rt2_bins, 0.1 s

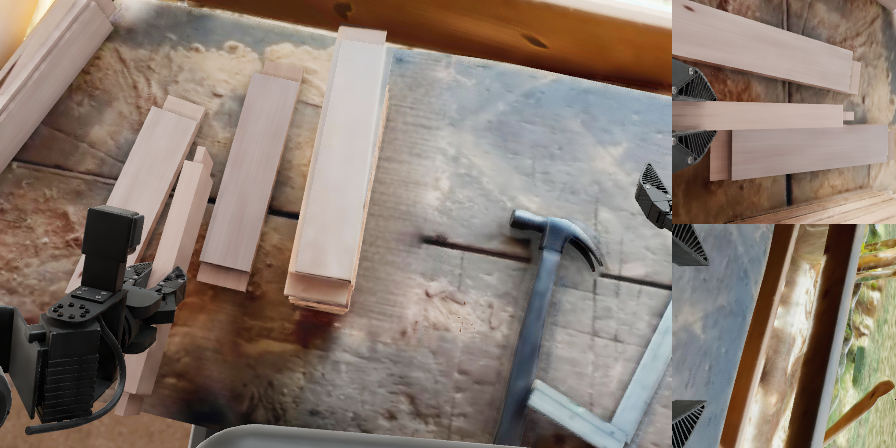R 484 -348 158, 80 17 -57, 23 -97 3, 108. L 242 255 111, 46 -3 -89, -6 -100 0, 24. Camera 152 26 922, 23 4 -97, 17 -99 0

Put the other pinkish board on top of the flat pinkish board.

0 128 128 128 128 128 128 0 139 124 128 128 128 128 254
